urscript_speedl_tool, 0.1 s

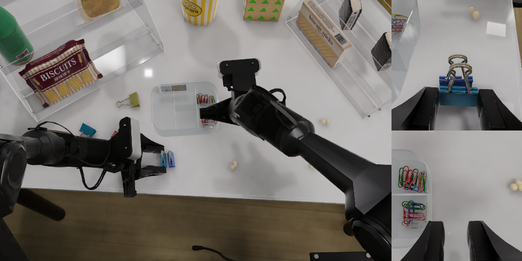R 85 768 342, -3 91 42, 100 0 8, 18. L -79 829 254, 84 54 7, 8 -1 -100, 31. Camera 850, 0 93 36, 100 0 0

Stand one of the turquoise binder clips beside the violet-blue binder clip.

speedl(in_tool([0.000, 0.000, 0.000, 0.00, 0.00, 0.00]), a=5) # right
rq_move(205) # right
speedl(in_tool([0.000, 0.000, 0.000, 0.00, 0.00, 0.00]), a=5) # left
rq_move(137) # left
